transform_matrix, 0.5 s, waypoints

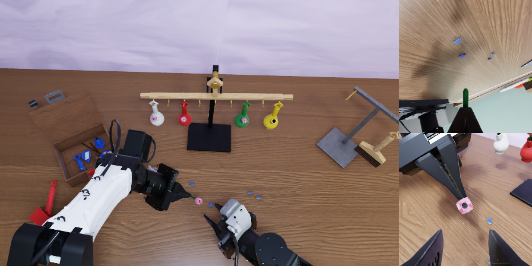R 227 14 149, 66 69 -29, 72 -69 -1, 36. L 283 82 114, -1 -73 -69, 86 -36 36, 3. Camera 66 59 849, 47 -1 -88, 1 -100 2
right matrix: 0.208 0.722 0.660 0.227 0.209 -0.692 0.691 0.014 0.956 -0.006 -0.295 0.149; gripper: 0.036
left matrix: 0.505 0.863 -0.014 0.283 0.587 -0.356 -0.727 0.082 -0.632 0.359 -0.687 0.114; gripper: 0.003

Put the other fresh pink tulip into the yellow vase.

right matrix: 0.213 0.718 0.663 0.256 0.212 -0.696 0.685 0.047 0.954 -0.005 -0.300 0.140
left matrix: 0.506 0.863 -0.014 0.283 0.588 -0.356 -0.726 0.082 -0.631 0.359 -0.687 0.114; gripper: 0.000
